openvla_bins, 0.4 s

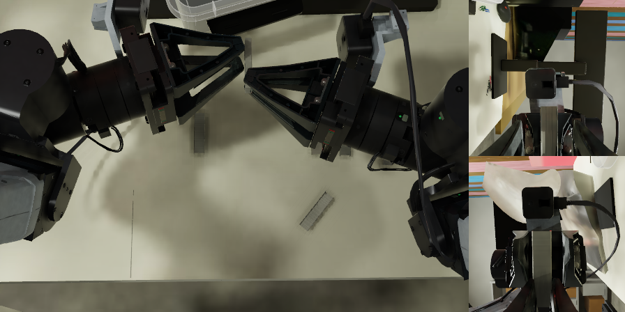R 24 -67 570, -93 -34 10, -1 32 95, 13. L -6 -91 579, 94 -32 13, 2 -32 -95, 36. Camera 713, 2 -30 -95

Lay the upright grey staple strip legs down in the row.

144 133 145 126 181 112 19 90 142 139 119 74 144 94
